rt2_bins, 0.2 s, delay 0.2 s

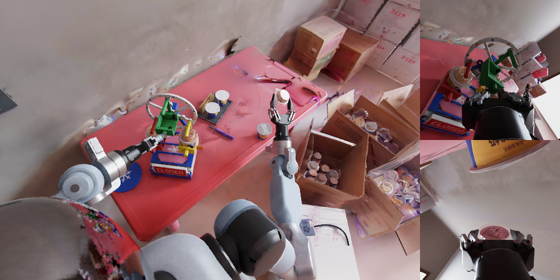R 336 -739 209, 69 -52 50, 39 85 35, 79. L 422 -228 253, 31 -86 -41, -49 -51 71, 16. Camera -22 -100 883, 44 -33 -83, -59 -81 0

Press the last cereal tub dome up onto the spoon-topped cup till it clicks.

0 122 148 93 117 159 143 159 128 128 128 128 128 128 255
